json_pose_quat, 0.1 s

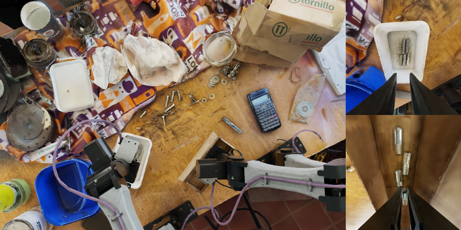R 122 -33 33, 12 3 -99, 90 41 12, 11. L 267 242 126, -1 -1 -100, -74 -67 1, 24. Camera 302 45 948, 3 -2 -100, -51 -86 0
{"right": {"position": [0.122, -0.033, 0.033], "rotation": [0.041, 0.540, 0.839, 0.045], "gripper": 0.011}, "left": {"position": [0.267, 0.242, 0.126], "rotation": [0.004, 0.914, -0.407, -0.003], "gripper": 0.024}}

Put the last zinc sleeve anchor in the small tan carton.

{"right": {"position": [0.124, -0.030, 0.035], "rotation": [0.041, 0.540, 0.839, 0.050], "gripper": 0.000}, "left": {"rotation": [0.004, 0.914, -0.406, -0.003], "gripper": 0.025}}
